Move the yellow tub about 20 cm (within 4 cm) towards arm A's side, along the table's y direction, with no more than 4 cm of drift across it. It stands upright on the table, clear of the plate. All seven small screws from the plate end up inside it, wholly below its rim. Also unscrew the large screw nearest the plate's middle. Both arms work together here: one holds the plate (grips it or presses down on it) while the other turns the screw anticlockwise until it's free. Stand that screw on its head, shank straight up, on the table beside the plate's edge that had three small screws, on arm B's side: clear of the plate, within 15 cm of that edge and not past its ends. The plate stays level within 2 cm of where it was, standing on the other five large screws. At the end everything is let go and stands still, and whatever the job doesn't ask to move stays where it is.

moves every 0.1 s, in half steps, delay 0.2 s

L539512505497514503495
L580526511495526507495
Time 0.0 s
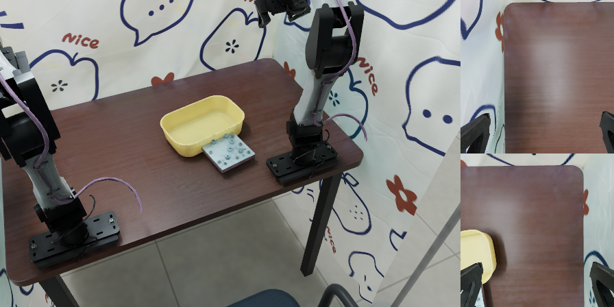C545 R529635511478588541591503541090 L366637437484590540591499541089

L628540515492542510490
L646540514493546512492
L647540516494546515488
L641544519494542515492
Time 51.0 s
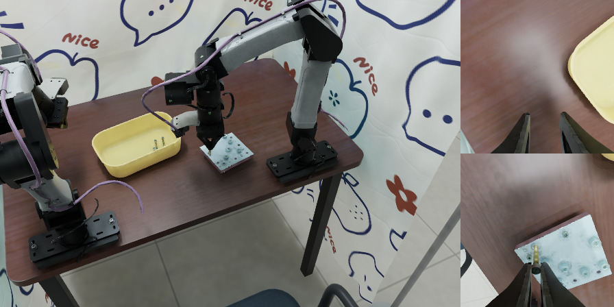C545 R475679436496600497489502599007 L387669440503591541600500493024

R382502541502472490500
R374494539502470496500
R369488540500470500500
R383510539501472498500
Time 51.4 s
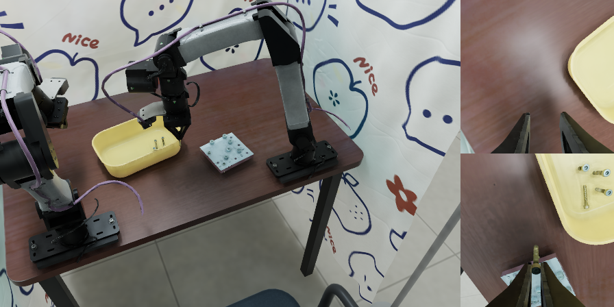C545 R452680442500600498479502598007 L387669440503591541600500493024

R401536535500474496500
R449570525499480491500
R478592517500486494500
R498582510500490496506
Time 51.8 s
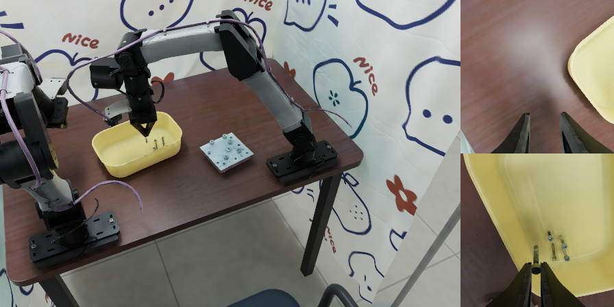C545 R436688446502600498470503596007 L387669440503591541600500493024

R493568508501492503500
R485542509500494506500
R485522509500496506500
R488508508
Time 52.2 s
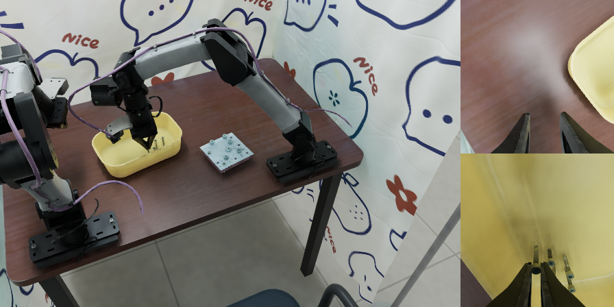C545 R437697446504600497468504595007 L387669440503591541600500493024

R493506508
R497506507
R499506508
R500506506
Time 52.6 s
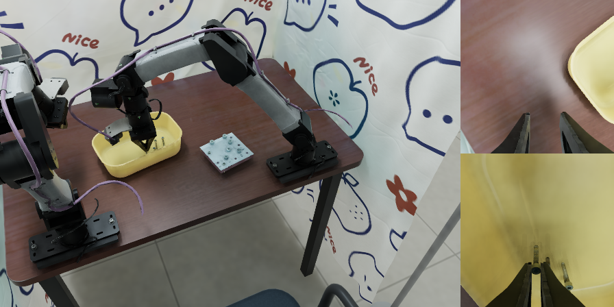C545 R436697447502600498468503595007 L387669440503591541600500493024

R500506504
R502504501
R503502499
hold
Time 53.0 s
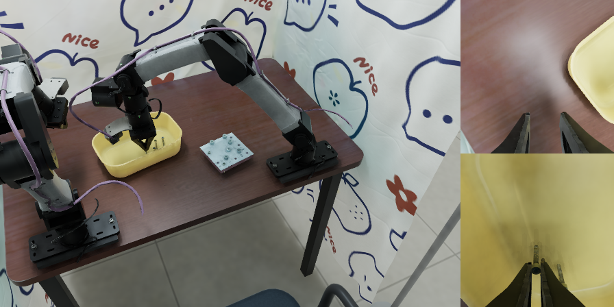C545 R436698447502600498467503594007 L387669440503591541600500493024

hold
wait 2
R501500498500500500514
R501500498500500500510
R501498498500500500506
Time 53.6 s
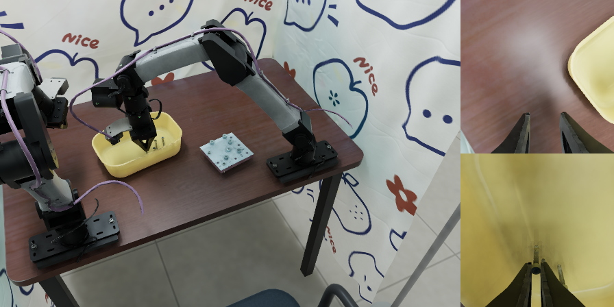C545 R436698447502600498467503594014 L387669440503591541600500493024

hold
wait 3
R501466498
R505436498
R542414487500494500500
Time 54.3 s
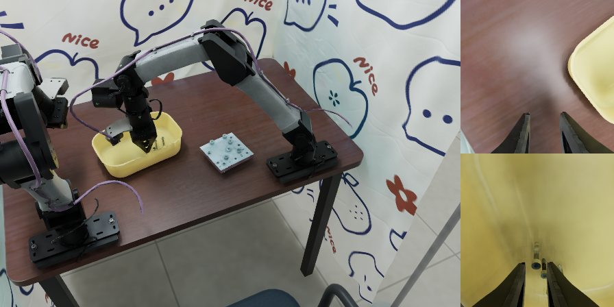C545 R436698447503600498467503594017 L387669440503591541600500493024

R578400478501488503500
R624418466499482502500
R641436460500478504500
R640462453500474506500
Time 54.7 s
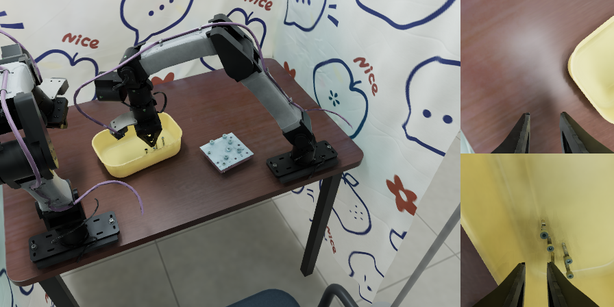C545 R450688445505600497463504593017 L387669440503591541600500493024

R628480455501474509500
R621486457500474511500
R619484458500474511500
R608502462500476511500
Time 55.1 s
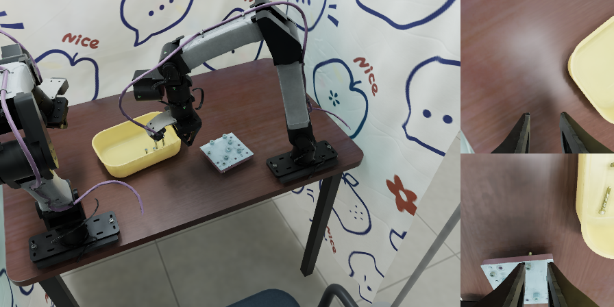C545 R475686438507600498452505588017 L387669440503591541600500493024

R598524466500478511500
R560544479499486508500
R524548488499492508500
R490528494500498511500
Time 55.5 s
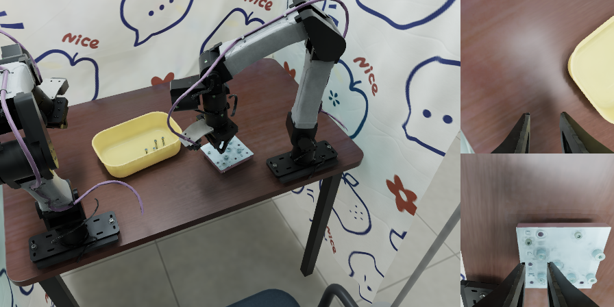C545 R493690433507600499443505582017 L387669440503591541600500493024

R481510492500498511500
R483500493499498508500
R489498495
R493498497
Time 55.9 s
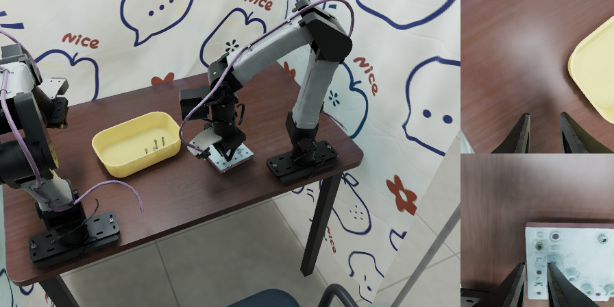C545 R492693432504600498443504582017 L387669440503591541600500493024

R494498498
R496498498
hold
hold
